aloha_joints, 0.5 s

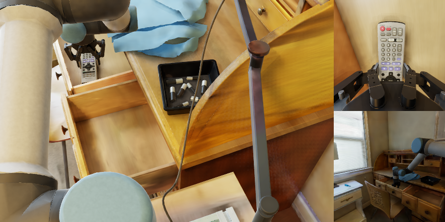R joints -196 -13 60 -134 -90 -4, 776 -88 -107, -5 1 -100, -21 -98 0, 49. Camera -212 1 854, 57 -22 -79, -36 -93 0
[-3.425, -0.232, 1.051, -2.339, -1.578, -0.070, 0.57]

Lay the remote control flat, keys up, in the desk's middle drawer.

[-3.425, -0.231, 1.049, -2.338, -1.578, -0.070, 0.74]
